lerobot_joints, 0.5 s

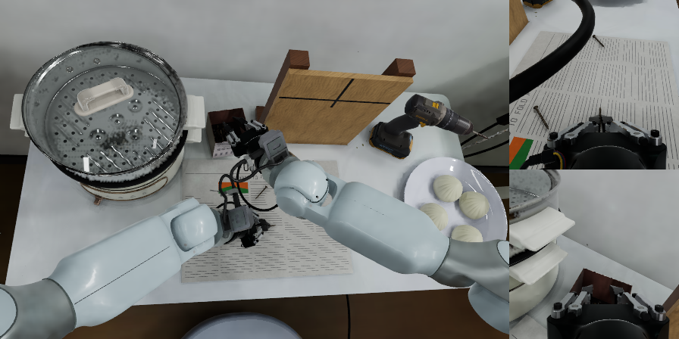R joints -6 76 -52 66 68 -20 28, 690 89 111, 74 34 -58, 49 -86 11, 27. L joints -3 -53 79 -79 -51 8 21, 456 -7 12, 12 -66 -74, -98 -18 0, 5. Camera 304 196 864, 33 -20 -92, -7 -98 18
{"right_j1.pos": -6.1, "right_j2.pos": 76.0, "right_j3.pos": -52.3, "right_j4.pos": 65.8, "right_j5.pos": 67.6, "right_j6.pos": -19.9, "right_j7.pos": 27.5, "right_grip.pos": 30, "left_j1.pos": -2.7, "left_j2.pos": -53.5, "left_j3.pos": 79.5, "left_j4.pos": -79.4, "left_j5.pos": -51.4, "left_j6.pos": 7.7, "left_j7.pos": 21.1, "left_grip.pos": 6}

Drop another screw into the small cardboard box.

{"right_j1.pos": -6.3, "right_j2.pos": 73.5, "right_j3.pos": -47.8, "right_j4.pos": 72.5, "right_j5.pos": 73.8, "right_j6.pos": -24.2, "right_j7.pos": 34.2, "right_grip.pos": 32, "left_j1.pos": -3.8, "left_j2.pos": -49.5, "left_j3.pos": 77.8, "left_j4.pos": -88.2, "left_j5.pos": -54.0, "left_j6.pos": 13.4, "left_j7.pos": 13.2, "left_grip.pos": 0}
